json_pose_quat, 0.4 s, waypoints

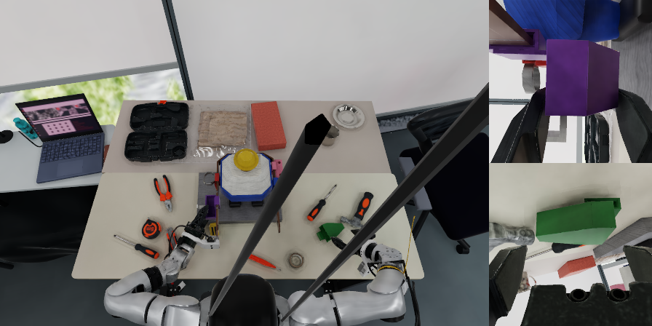R 241 -331 59, 60 41 -69, -35 91 24, 82. L 315 118 106, 89 -45 -1, -1 1 -100, 42. Camera -2 0 981, 49 -1 -87, -1 -100 0
{"right": {"position": [0.241, -0.331, 0.059], "rotation": [0.354, -0.123, 0.910, 0.180], "gripper": 0.082}, "left": {"position": [0.315, 0.118, 0.106], "rotation": [0.368, -0.372, 0.606, -0.599], "gripper": 0.042}}

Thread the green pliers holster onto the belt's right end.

{"right": {"position": [0.241, -0.331, 0.060]}, "left": {"position": [0.318, 0.118, 0.109], "rotation": [0.371, -0.370, 0.603, -0.601], "gripper": 0.000}}
